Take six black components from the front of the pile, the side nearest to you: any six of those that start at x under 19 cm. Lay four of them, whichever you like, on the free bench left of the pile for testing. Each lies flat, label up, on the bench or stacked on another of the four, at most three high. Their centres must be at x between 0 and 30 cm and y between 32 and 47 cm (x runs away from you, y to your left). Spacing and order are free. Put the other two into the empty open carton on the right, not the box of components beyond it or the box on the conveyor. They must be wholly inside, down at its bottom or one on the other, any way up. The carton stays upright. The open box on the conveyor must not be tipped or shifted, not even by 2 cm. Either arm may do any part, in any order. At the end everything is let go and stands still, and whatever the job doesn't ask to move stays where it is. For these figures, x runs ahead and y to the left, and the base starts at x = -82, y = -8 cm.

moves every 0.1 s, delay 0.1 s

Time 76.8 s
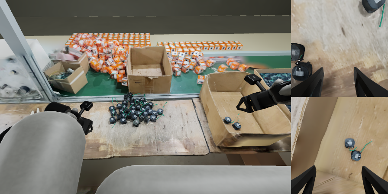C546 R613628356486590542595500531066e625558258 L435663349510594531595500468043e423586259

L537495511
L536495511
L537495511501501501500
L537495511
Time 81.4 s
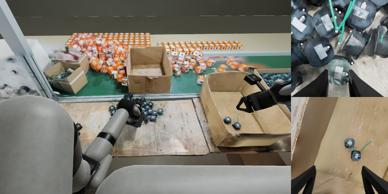C546 R613628356486590542595500531066e625558258 L491677367512594532593500464026e462603280

L500494500
L499490500
L499484501
L498480500
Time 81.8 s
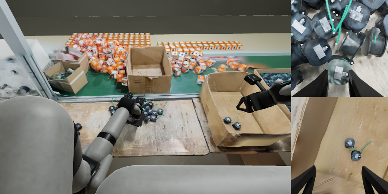C546 R613628356486590542595500531066e625558258 L492673367513594532593500464026e462603279

L497477500
L497475500
L498484500
L497494500
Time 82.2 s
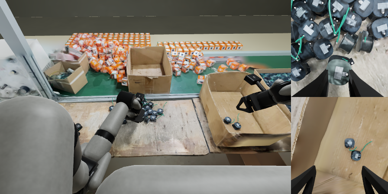C546 R613628356486590542595500531066e625558258 L492665367513594533593500464026e461603279

L497500499
L498499499
hold
L498499499
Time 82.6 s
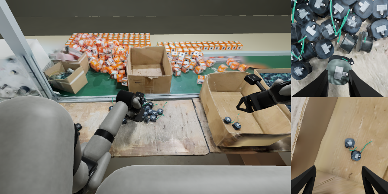C546 R613628356486590542595500531066e625558258 L492665367512594532593500464026e461603279

hold
hold
hold
hold
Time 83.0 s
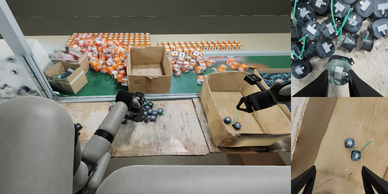C546 R613628356486590542595500531066e625558258 L491665367512594532593500464026e460603279

L494499501
L488499501
L476499502
L470498503
L464497505
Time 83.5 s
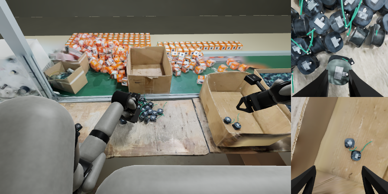C546 R613628356486590542595500531066e625558258 L485666366512594531594500465026e457602278

L464496505501499500490
L465496505
L466496505
L466497504
